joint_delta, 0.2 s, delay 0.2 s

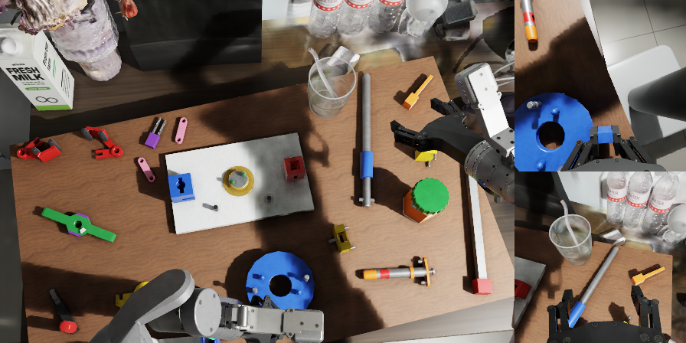R joints -5 16 22 -115 -9 55 49, 469 -313 226, 78 25 -58, 29 -96 -3, 72. L joints -37 38 74 -119 -1 49 -56, 206 -24 110, -16 -48 -87, -95 30 1, 17. Camera 169 19 1042, 31 -7 -95, -23 -97 0

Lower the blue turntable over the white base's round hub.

L371494449660445322348485
